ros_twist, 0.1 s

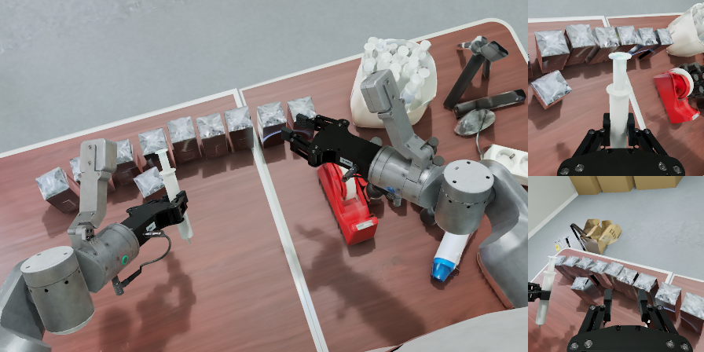R 446 -95 264, 74 58 -32, 49 -81 -33, 31. L 416 114 206, 48 -54 -69, -33 -84 43, 18. Camera 144 56 1012, 31 -10 -94, -31 -95 0

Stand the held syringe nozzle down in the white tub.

right_twist: {linear: {x: -0.020, y: 0.066, z: 0.035}, angular: {x: 0.24, y: 0.04, z: 0.08}}
right_gripper: {position: 0.032}
left_twist: {linear: {x: 0.004, y: -0.094, z: 0.024}, angular: {x: 0.07, y: -0.52, z: -0.50}}
left_gripper: {position: 0.003}
